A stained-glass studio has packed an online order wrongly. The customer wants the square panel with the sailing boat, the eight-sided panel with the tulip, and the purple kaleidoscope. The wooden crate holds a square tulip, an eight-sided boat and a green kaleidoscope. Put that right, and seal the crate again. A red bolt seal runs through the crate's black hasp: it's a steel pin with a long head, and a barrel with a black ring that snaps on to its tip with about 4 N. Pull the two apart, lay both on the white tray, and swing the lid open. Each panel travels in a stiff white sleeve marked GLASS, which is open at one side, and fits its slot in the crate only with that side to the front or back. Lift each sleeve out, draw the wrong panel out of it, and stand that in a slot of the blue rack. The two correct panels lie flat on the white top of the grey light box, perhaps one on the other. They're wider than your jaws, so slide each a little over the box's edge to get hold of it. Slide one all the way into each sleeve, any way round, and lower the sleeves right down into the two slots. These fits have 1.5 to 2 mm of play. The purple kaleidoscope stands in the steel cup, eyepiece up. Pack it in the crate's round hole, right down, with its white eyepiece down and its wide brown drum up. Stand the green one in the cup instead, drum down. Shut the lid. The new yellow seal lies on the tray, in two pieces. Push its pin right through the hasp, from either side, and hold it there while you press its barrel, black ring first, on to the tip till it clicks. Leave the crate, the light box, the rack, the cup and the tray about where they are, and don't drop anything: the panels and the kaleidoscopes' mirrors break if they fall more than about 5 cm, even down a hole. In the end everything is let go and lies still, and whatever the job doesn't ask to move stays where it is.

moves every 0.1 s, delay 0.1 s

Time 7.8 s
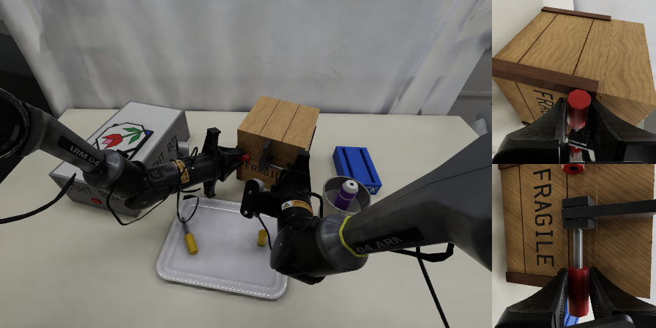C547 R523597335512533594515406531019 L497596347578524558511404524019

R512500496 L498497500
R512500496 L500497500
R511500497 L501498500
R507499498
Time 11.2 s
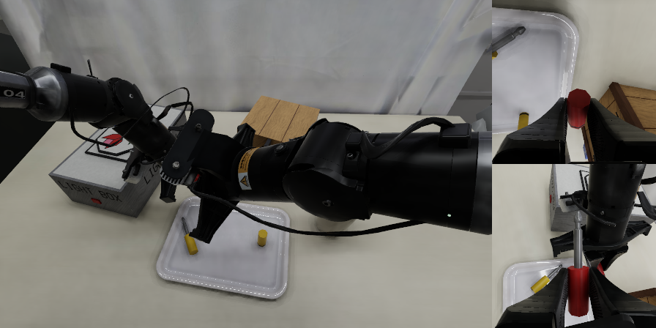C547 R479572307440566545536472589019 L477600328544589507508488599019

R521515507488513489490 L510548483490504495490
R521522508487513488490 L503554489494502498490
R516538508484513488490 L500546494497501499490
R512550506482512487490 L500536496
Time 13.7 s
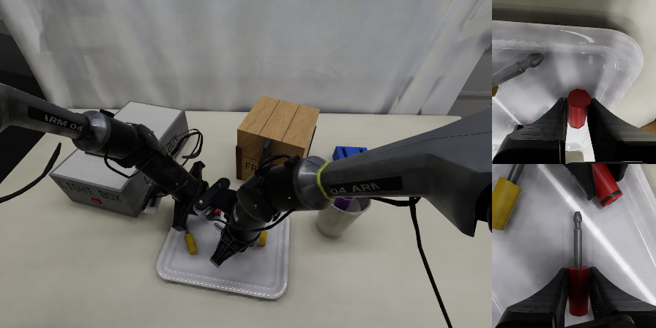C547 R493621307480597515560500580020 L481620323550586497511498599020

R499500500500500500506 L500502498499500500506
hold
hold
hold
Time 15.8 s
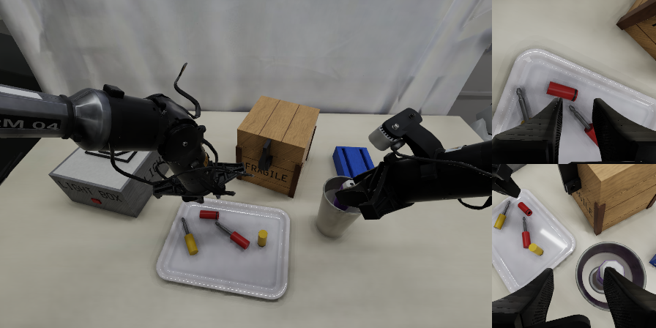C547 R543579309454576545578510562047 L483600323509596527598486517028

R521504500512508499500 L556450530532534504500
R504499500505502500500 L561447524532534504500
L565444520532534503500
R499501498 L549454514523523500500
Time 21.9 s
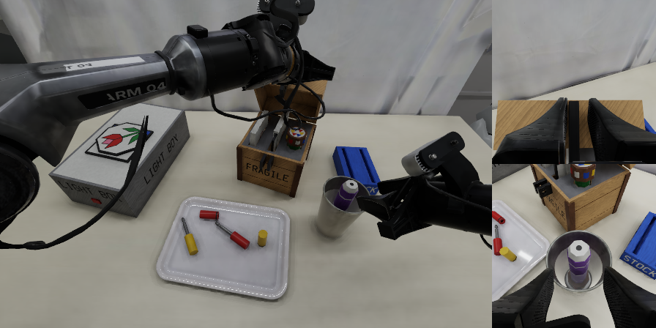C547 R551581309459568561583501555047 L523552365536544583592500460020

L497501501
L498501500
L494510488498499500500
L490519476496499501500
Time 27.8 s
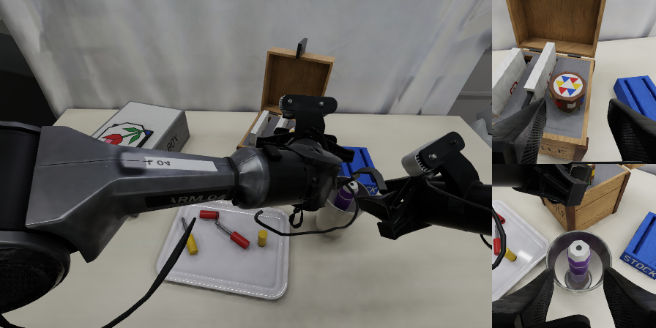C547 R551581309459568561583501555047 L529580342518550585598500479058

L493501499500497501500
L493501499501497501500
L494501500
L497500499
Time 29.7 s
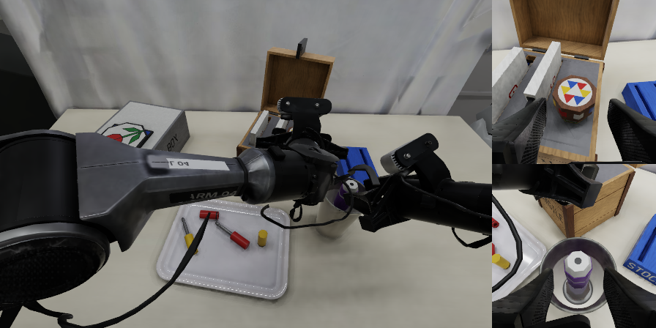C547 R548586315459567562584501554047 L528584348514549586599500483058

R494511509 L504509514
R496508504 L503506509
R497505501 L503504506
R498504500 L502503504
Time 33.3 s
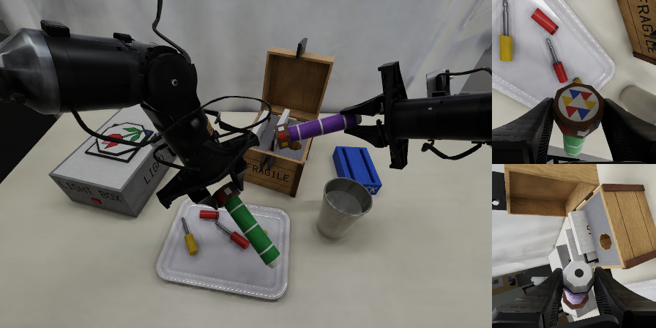C547 R545564339443550565526586457029 L492585308528596504577475559044

R515505517489520521490 L493541474477466488490
R510498510495511511490 L490540478477464490490
R505493504500504504490 L487540481479463493490
R504492503501502502490 L485541483480464495490
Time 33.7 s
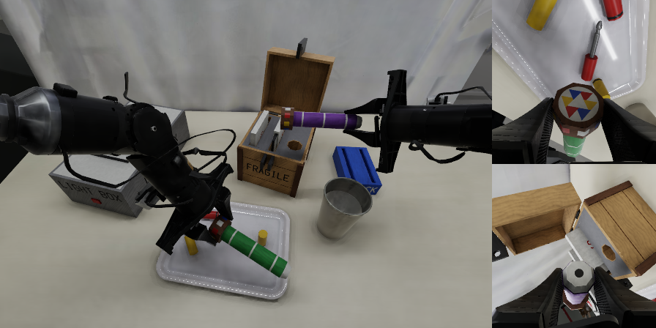C547 R549568344447548570498582442029 L488599300539592493547486587044

R504492503 L488542487486474498490
R504491502 L493543490491484499490
R503492502 L497535493496493499490
R501492502 L499527494498498499490
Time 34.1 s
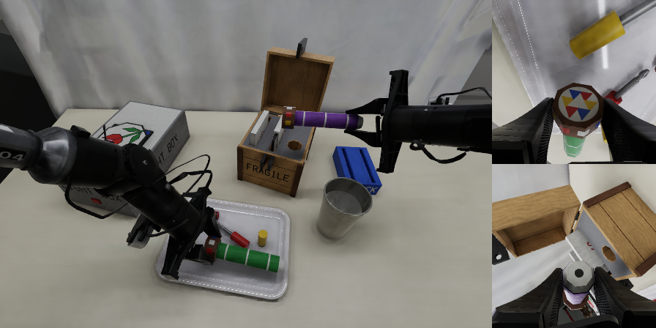C547 R550569344448548570497581442029 L485613298543590492520498598044

R500493501 L500514495
R499494500 L500506494
R499496500 L499505492
R499497499 L498505491
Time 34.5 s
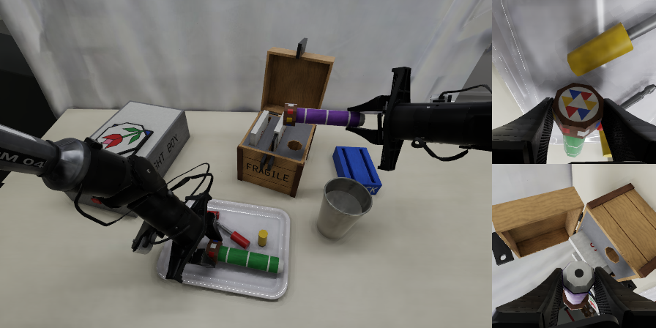C547 R551567345448547571496582443029 L485616298545589494519497598044

R499498499 L498505492
L498505491
L498505492
L498505493
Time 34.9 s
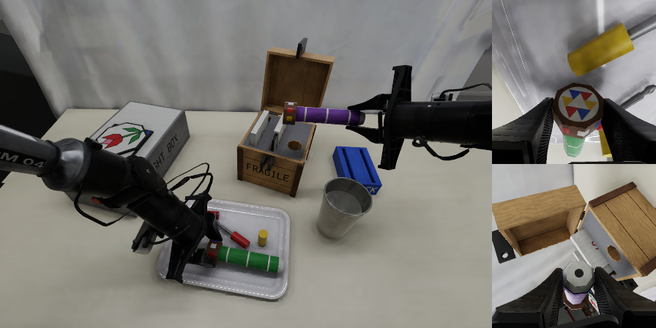C547 R550567344448547571496582443029 L485616298545589494519498598044

L497504494
L497504494
L497504494498500502516
L497504494498500502516
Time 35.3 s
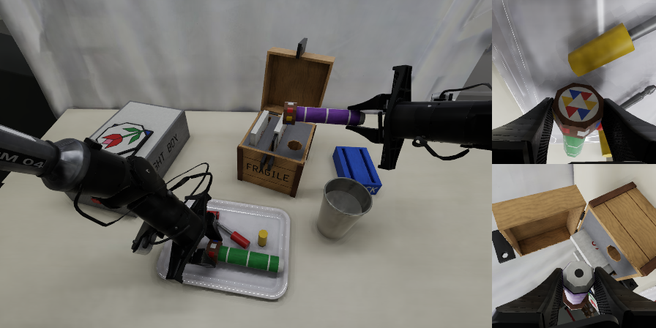C547 R550567344448547571496582443029 L485616298546589494518498598045

L497505494498500501515
L500500497
L503497499
L503496501
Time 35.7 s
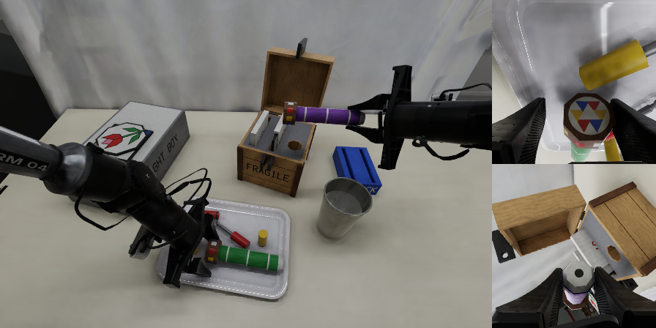C547 R550567344448547571496582443029 L483618297543590492518500598060

L503497501
L500476501
L498456502
L504445511502501499500
L510444521504501498500
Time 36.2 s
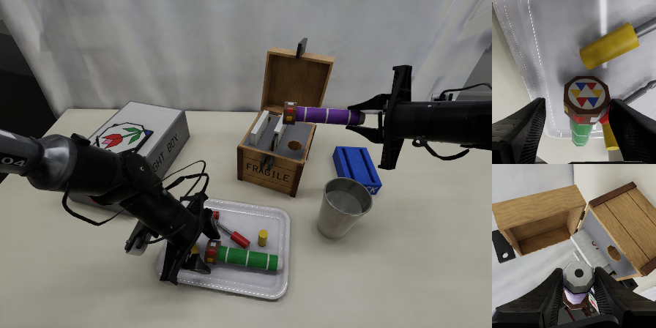C547 R550567344448547571496582443029 L484611297545589492519499598060

L519449533506501497500
L525452540507501496500
L527453543508501496500
L526456542508501497500
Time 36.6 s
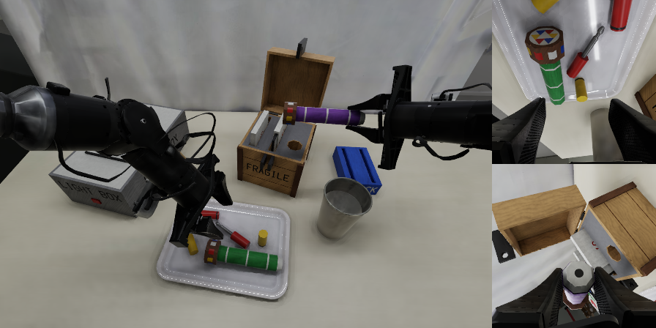C547 R550567344448547571496582443029 L491594307548587498521491597060

L524458542508500498500
L523458541509500498500
L524458541510499497500
L525459542511499496500
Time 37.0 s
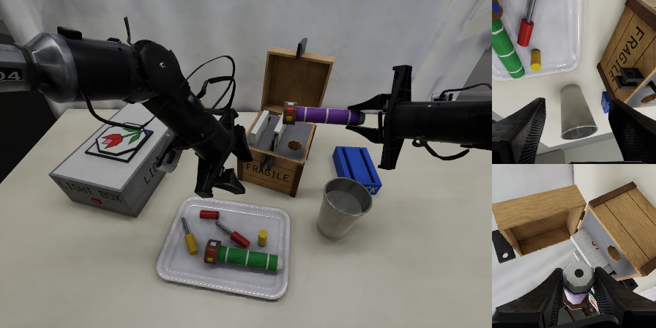C547 R550567344448547571496582443029 L500580322552585507520480596060

L526460544513499496500
L527461546514498495500
L527461546515498494500
L526460545515498493500
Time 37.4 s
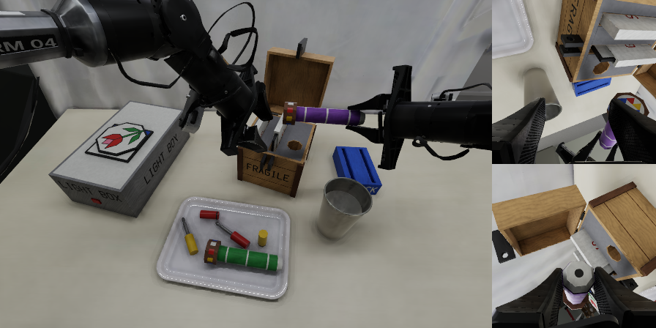C547 R550567344448547571496582443029 L510568336557580519518466592060

L517473530510498496500
L508485515505499498500
L501495505
L500498502
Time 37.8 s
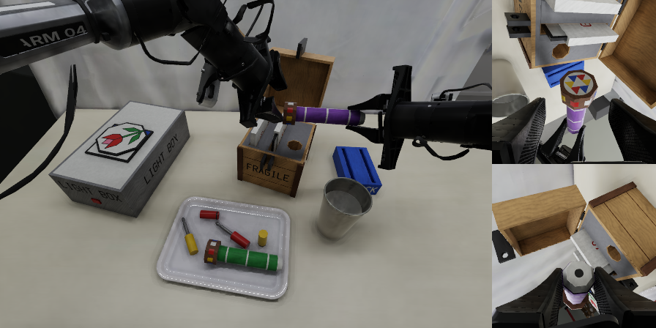C547 R550567344448547571496582443029 L515560345560575527515456589060

L500497502
L500497502
L499497502
L499498501
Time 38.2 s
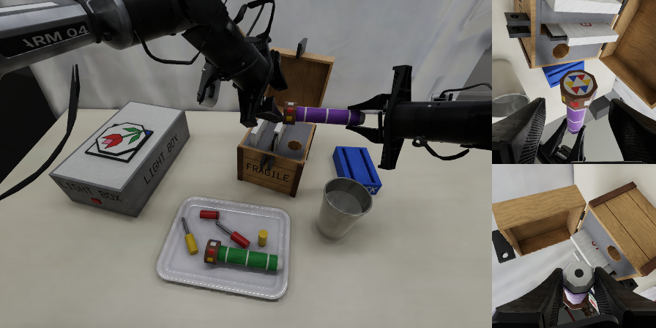C547 R550567344448547571496582443029 L516560345560575527515456589060

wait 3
L506507504
L512514508
L517520509
L519522510
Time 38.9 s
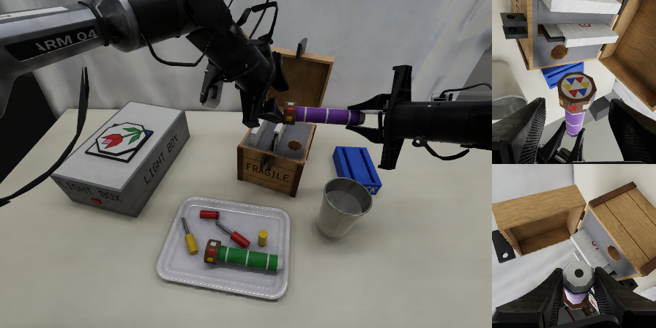C547 R550567344448547571496582443029 L518564347560576527515457589060

L517517509
L514512508
L509506505
L506502504
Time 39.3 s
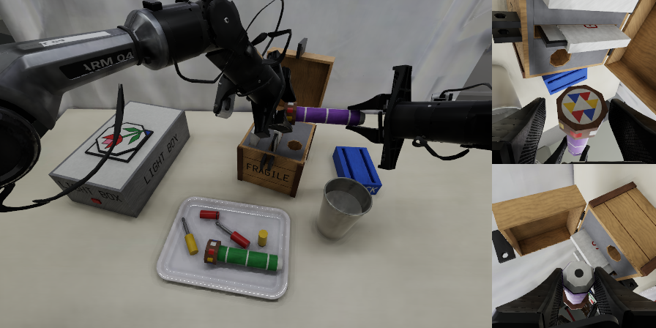C547 R550567344448547571496582443029 L522569348559576526516457589060

L504500503
L504499503
L503499502502500498460
L503499502501500498460
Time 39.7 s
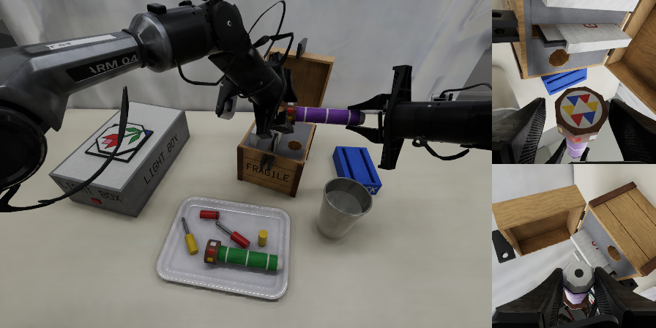C547 R550567344448547571496582443029 L522570349560576526516457589053

L503499502501500499460
L502500501501500499460
L502500501501500499460
L502500501501500499460
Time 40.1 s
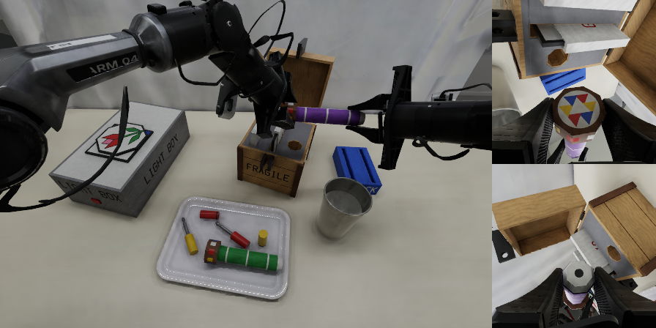C547 R550567344448547571497582443029 L522570349560576527515457589044

L502500501
hold
hold
hold
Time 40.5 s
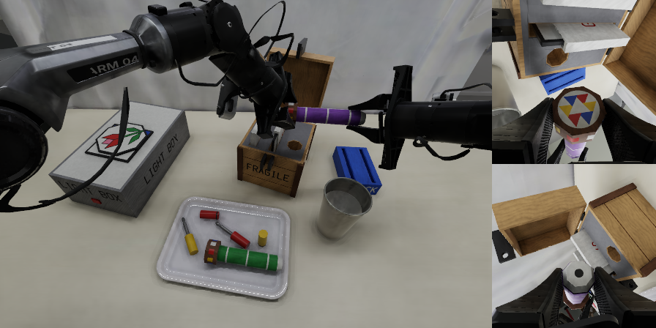C547 R551567344448547571497582443029 L523570349560575527515456589044

hold
hold
R500500500500500500514
R500500500500500500514
R500500500500500500512
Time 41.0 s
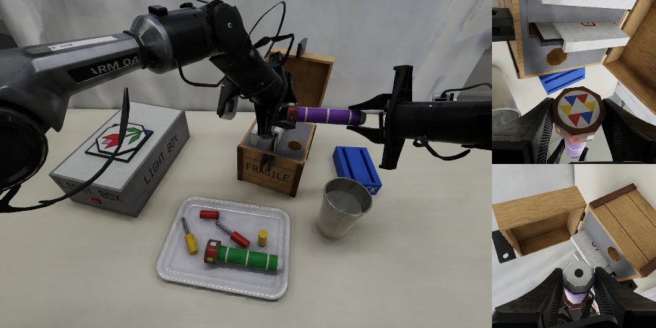C547 R551567344448547571496582443035 L523570349560575528515456588044

hold
L498500498
L498500498
L499500498
R510492484 L499500498
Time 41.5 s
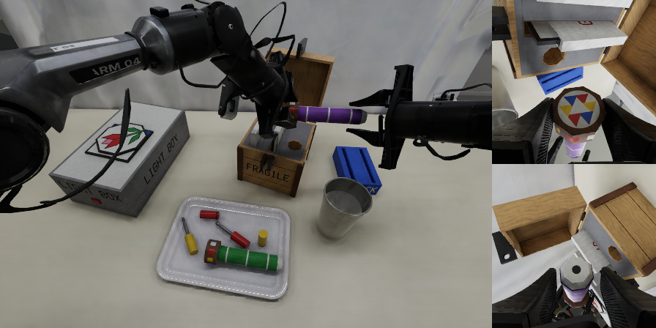C547 R551566344448547571495582443041 L523570350561574528514455588044

R519483467499499500500 L499500498
R500494454489497503500
R476511449479495507500
R457528447471495508500 L497499495509507509490
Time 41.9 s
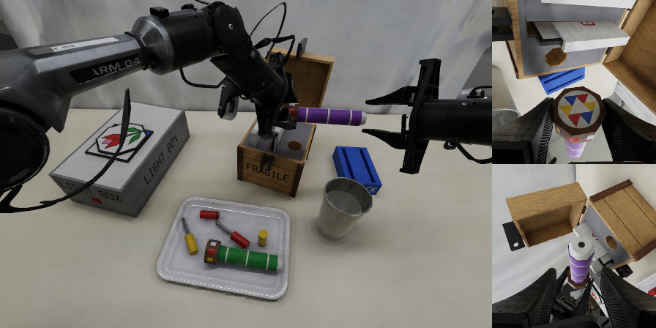C547 R552561335446547569495581441041 L523570349560575527515456588044

R451535445468496508500 L494500491518515518490
R456536443468498505500 L492498489525521525490
R462535442469499503500 L491494490528523528490
R472534443471502499500 L491489494529523528490
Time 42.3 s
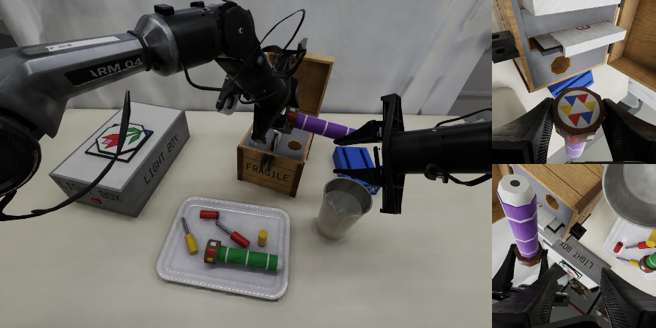C547 R535572315437563545493554416041 L522570346549581533542445572044

R480533445472503496500 L491486498529522528490
R486533450474505494500 L494483502529521529490
R489533455476506493500 L496481506530521529490
R490534462479507492500 L501476511531520529490
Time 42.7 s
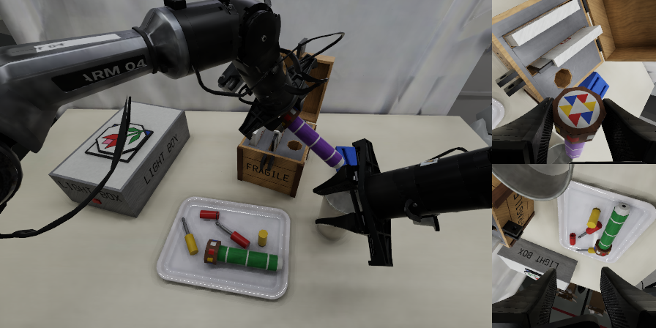C547 R528580299440575528493530405041 L520567344536582544570445545044

R491535467480507492500 L504474515531520529490
R490538484483508491500 L509473518531519529490
R488541496485507491500 L511473519531518530490
R484552513488507490500 L513471519531515530490
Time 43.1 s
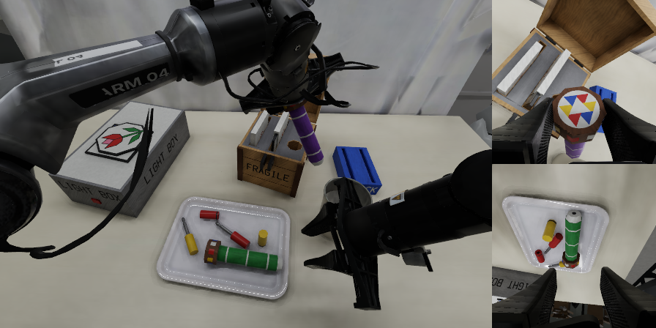C547 R523592288448585512490507401041 L523559349524572565593464505044

R480562524490506490500 L514468517532513530490
R486544522495505493500 L512475513528509525490
R491523516499504497500 L510483509523506521490
R497507509 L506502507515503513490
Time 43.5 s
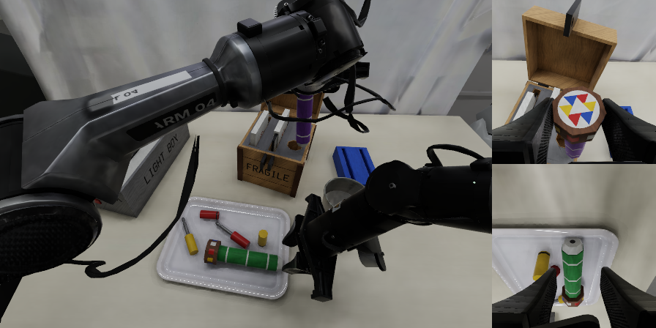C547 R519607293456590506485500401041 L528552352516556581599494485044

R498504504 L503516505508502507490
R499503503 L501515504504501503490
R499503503 L502506503503501499490
R499502503 L502495503503500498490
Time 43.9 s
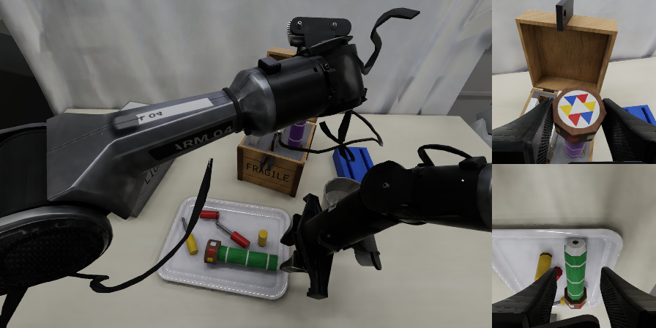C547 R519607293456590506485499401041 L528559353513553584599502483044

R500501502 L501493503503500498490
L501493502503500499490
L501493502503500499490
L501494502
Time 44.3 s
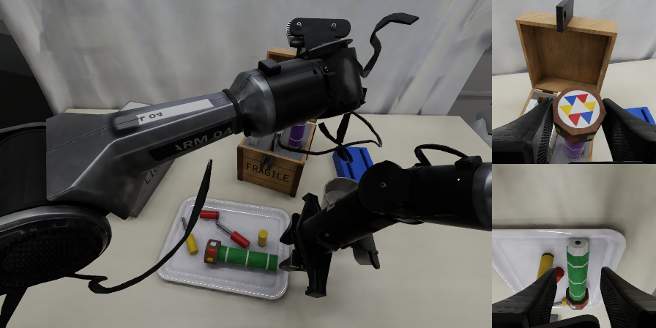C547 R519607294456590506485500401041 L528558353513552584599502483044

L501496501
L501497500
L501498500
hold
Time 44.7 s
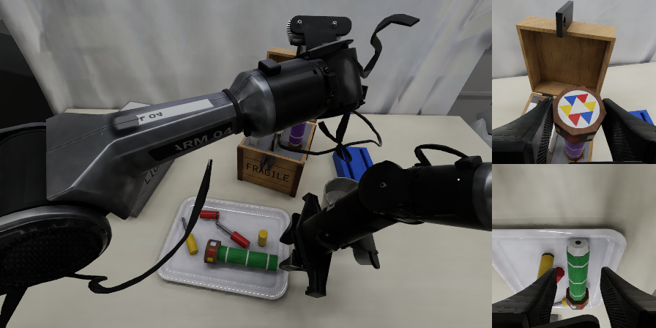C547 R519607294456590506485500401041 L529557354514551585599502483044

hold
L501503499501500499490
L502507499
L502512499
L501516499
L500521500
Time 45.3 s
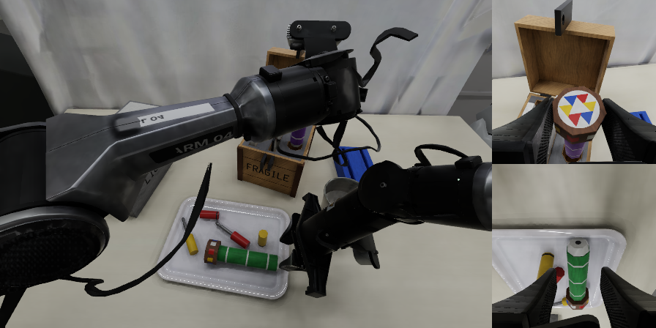C547 R519607294456590506485500401041 L529559354514549586599500483044

L500525500
L501532500
L501543501
L501555501
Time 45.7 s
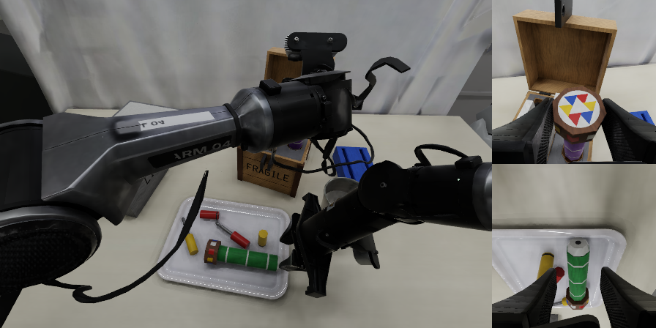C547 R519607294456590506485500401041 L529561354515546587599500483044

L501567501497500502490
L501574500495500503490
L500580499492500504490
L500559498494500503490
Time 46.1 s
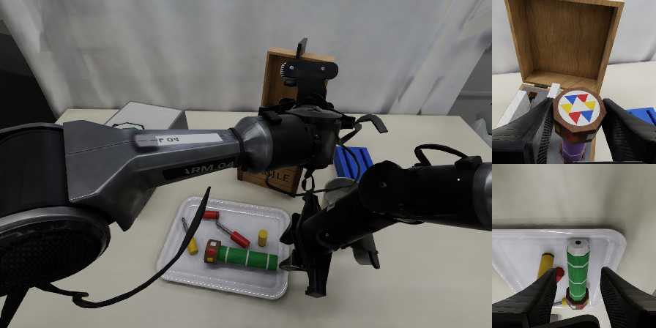C547 R519607294456590506485500401041 L529571354516544588598499482044

L500554498494500502490
L500552498493500503490
L500552498493500503490
L500552498492500503490
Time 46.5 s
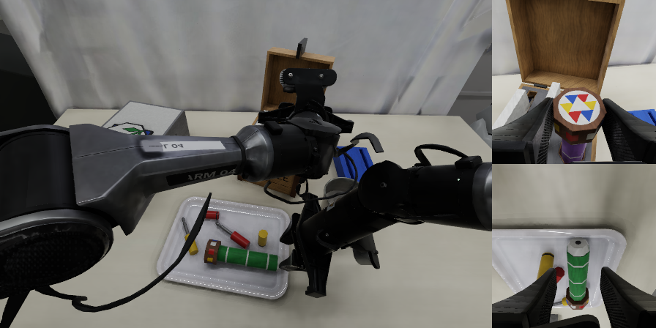C547 R519607294456590506485500401041 L529572354516541590598499483044

L500551498492500503490
L500551498491500504490
L500551497491501504490
L500551497492501504490
L500551497492501504490
L500537497495500503490
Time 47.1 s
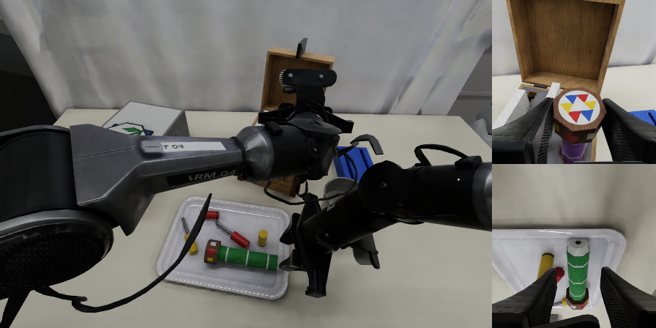C547 R519607294456590506485500401041 L529572354516541590598499483044

L499522497498500502490
L498508497500500501490
L497496497503500500490
L497496498
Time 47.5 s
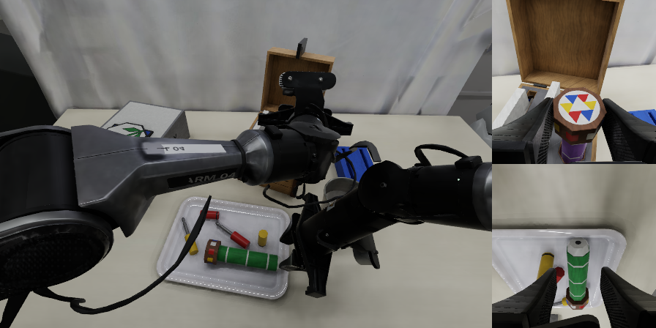C547 R519607294456590506485500401041 L529573354517540590598499482044

L498496498
L498498499
L498499499
L498499499
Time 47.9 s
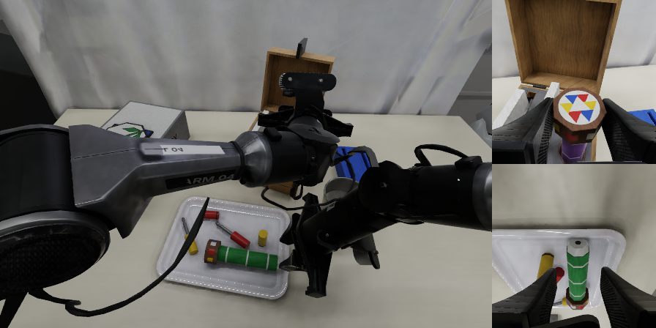C547 R519607294456590506485500401041 L529573354517539591598499481044

L498499499
L498499499
L498499499
hold
hold
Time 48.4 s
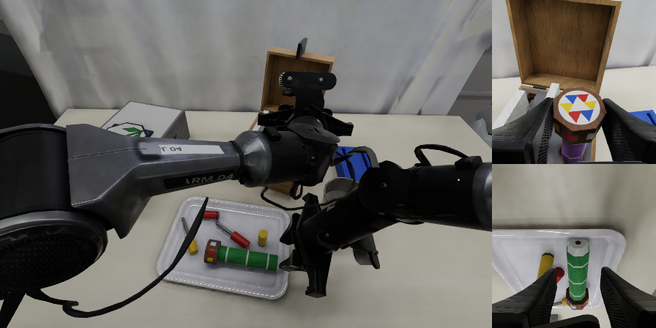C547 R519607294456590506485500401041 L529572354517538591598499482044

hold
L499502500
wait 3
R498503500 L499504500
R497506500 L499507500501499500490
R497507501 L499508500
R497508501 L499510500
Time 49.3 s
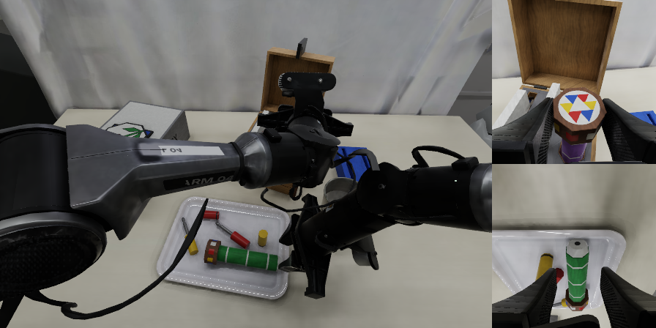C547 R518608293457590506485500401041 L529572353517537591598498482044

R496508501 L500512501
R496507501 L500513501
R496507501 L500514501
R496508501 L500515501
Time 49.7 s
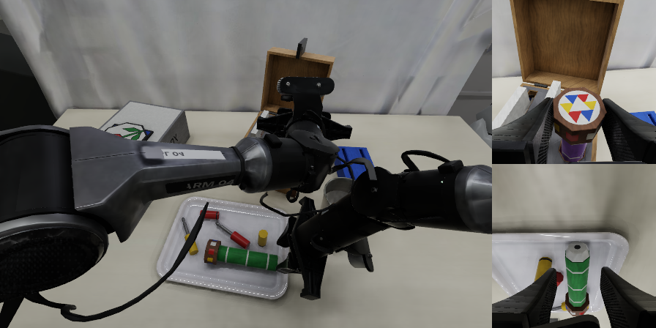C547 R517610294457590506484499401041 L529573353517537592599498483044

R496508501 L501515502
R496508501 L501516502
R496508501 L501516502
R496507501 L500514501
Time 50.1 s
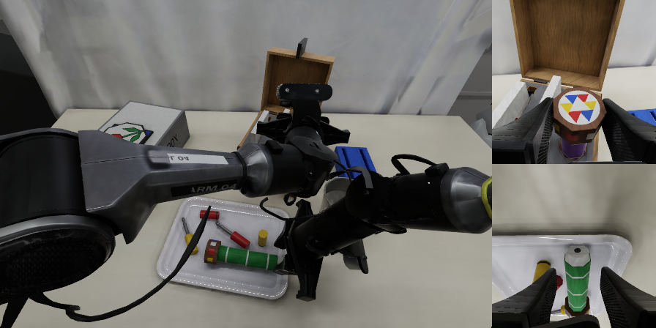C547 R516613294456590506484499401041 L529576353516537592599498483044

R496508501 L500514501
R496508501 L501515502
R497508500 L501515502
R497508500500501499500 L501516501
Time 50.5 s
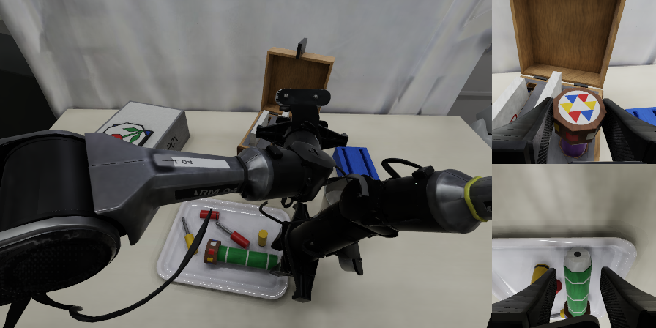C547 R515615294456590506484499401041 L529578353516536592599498483044

R496508501 L501516501
R496507501 L501514501
R496507501 L501515501
R496507502 L501515501
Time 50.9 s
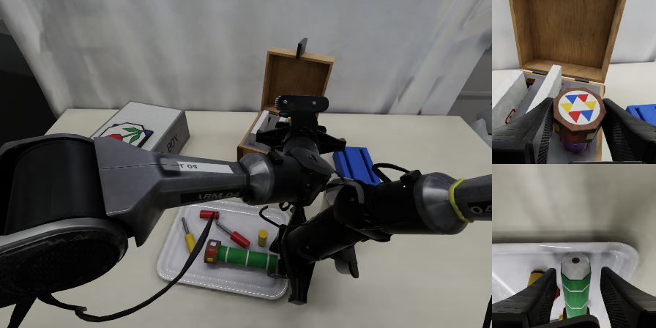C547 R514617293458590506484499401041 L529581353516537592599498483044

R496507502 L501515501
R497505502 L501515501
R498503501 L501516501
L501515501
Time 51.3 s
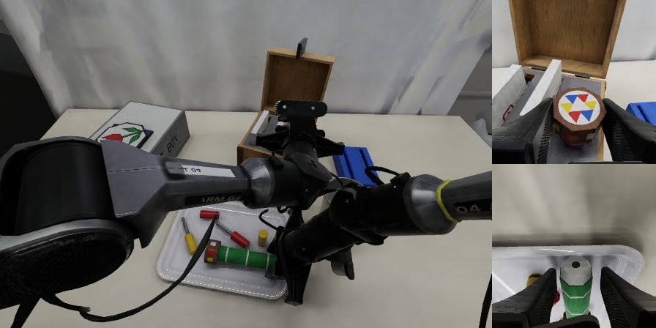C547 R513619294457590506483499401041 L529584353516536592599498483044

L501512501
L501510501
L501508501
L501508501
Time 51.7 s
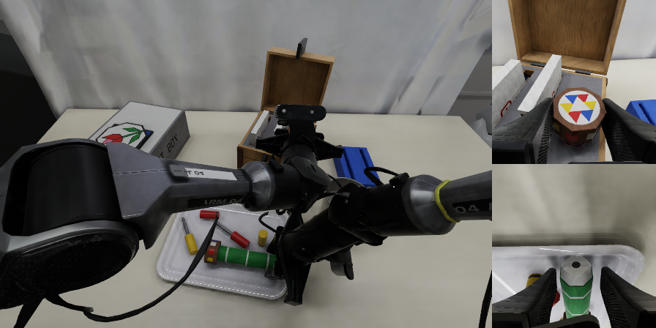C547 R513619294457590507483499401041 L529585353516536592599498483044

L500507501
L500507501
L501506501
L500505501
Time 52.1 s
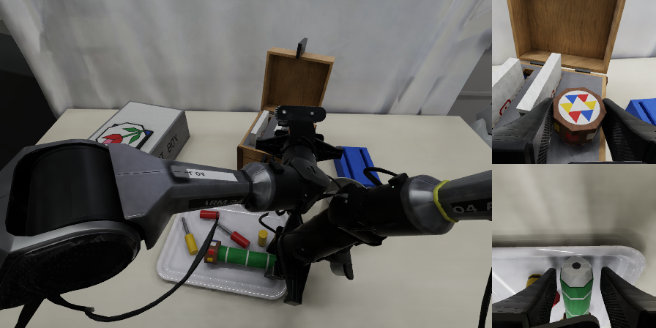C547 R513619294457590507483499401041 L529586353516537592599499483044

L500503501
L500503501
L500503501
L500502501
L500502501
L500502501
L500502500
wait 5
R500501501 L500501500500500500514
R499502501 L500501500500500500512
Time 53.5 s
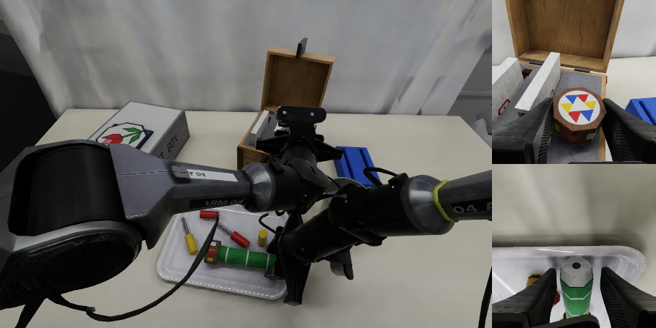C547 R513619294457590507484499401041 L529586353517537592598499483044

R499501501 L498481493500500500511
L494458487
R499500501501500501460 L474452498499494504500
R499499501501500501460 L458455509497490507500
